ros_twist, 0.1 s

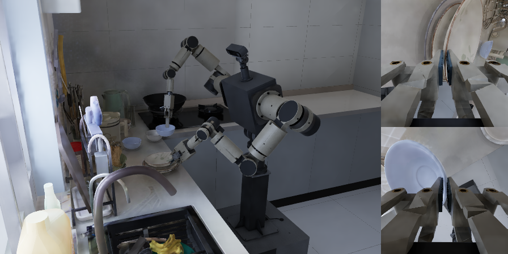R 489 -272 145, 18 25 -95, -55 -78 -31, 5. L 587 88 78, 24 -67 -70, 31 -63 71, 5. Base. Camera 1086 1556 832, -36 -87 -34, -93 38 0

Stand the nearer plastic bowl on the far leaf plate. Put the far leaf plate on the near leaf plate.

right_twist: {linear: {x: 0.000, y: 0.000, z: 0.000}, angular: {x: 0.00, y: 0.00, z: 0.00}}
right_gripper: {position: 0.000}
left_twist: {linear: {x: 0.003, y: -0.002, z: -0.019}, angular: {x: 0.00, y: 0.00, z: 0.00}}
left_gripper: {position: 0.000}
cmd_vel: {linear: {x: 0.000, y: 0.000}, angular: {z: 0.00}}
